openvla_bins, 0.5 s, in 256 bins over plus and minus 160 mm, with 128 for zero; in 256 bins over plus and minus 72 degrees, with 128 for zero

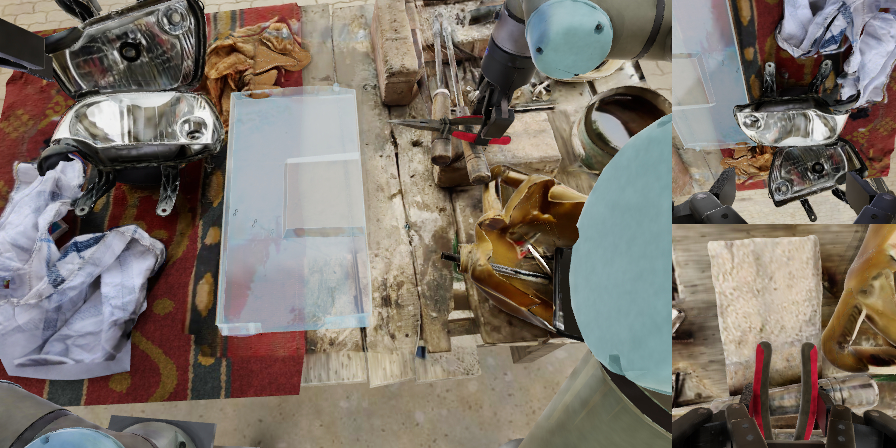R 238 -159 782, -6 53 84, -6 84 -54, 52. L -330 -155 472, 5 -3 100, -100 -3 5, 88. Camera 754, -6 -43 -90

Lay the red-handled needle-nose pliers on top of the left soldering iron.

128 128 128 128 128 128 203 128 128 128 128 128 128 255
